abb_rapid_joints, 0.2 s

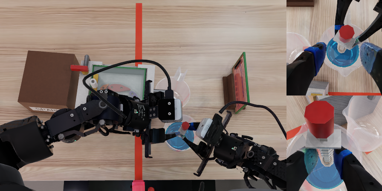R joints 9 66 -70 92 32 8 23, 196 -114 103, 45 74 -51, 86 -52 1, 18. L joints -37 -27 71 100 -40 -26 38, 201 -89 166, -1 -76 -65, -100 1 -1, 40. Camera 44 -13 896, 29 0 -96, -1 -100 0
T_ROB_R: MoveAbsJ [8.5,65.6,-70.3,92.1,31.7,7.9,22.8], vmax, fine, tool0;
T_ROB_R: g_MoveTo 17.8;
T_ROB_L: MoveAbsJ [-37.3,-27.1,71.2,100.0,-40.4,-25.9,37.6], vmax, fine, tool0;
T_ROB_L: g_MoveTo 40.0;

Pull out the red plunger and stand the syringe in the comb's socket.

T_ROB_R: g_MoveTo 4.8;
T_ROB_L: MoveAbsJ [-36.7,-25.4,71.9,98.2,-39.0,-25.6,36.5], vmax, fine, tool0;
T_ROB_L: g_MoveTo 39.7;
